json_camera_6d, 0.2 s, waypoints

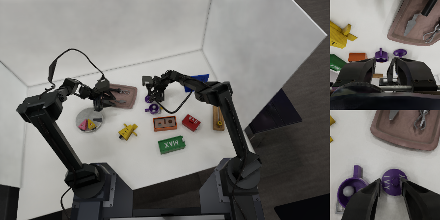R -83 -72 1062, -59 46 67, -13 -87 48, 29. L -261 -42 965, 67 28 69, -12 -87 47, 30. Camera 942, -1 -47 -88
{"right": {"position": [-0.083, -0.072, 1.062], "rotation": [-0.800, -0.194, -0.568, -0.131, -0.867, 0.480], "gripper": 0.029}, "left": {"position": [-0.261, -0.042, 0.965], "rotation": [-0.736, 0.399, 0.547, -0.124, -0.873, 0.471], "gripper": 0.030}}

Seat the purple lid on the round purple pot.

{"right": {"position": [-0.086, -0.081, 1.059], "rotation": [-0.791, -0.194, -0.580, -0.127, -0.876, 0.465], "gripper": 0.030}, "left": {"position": [-0.260, -0.042, 0.965], "rotation": [-0.736, 0.399, 0.547, -0.123, -0.873, 0.471], "gripper": 0.030}}
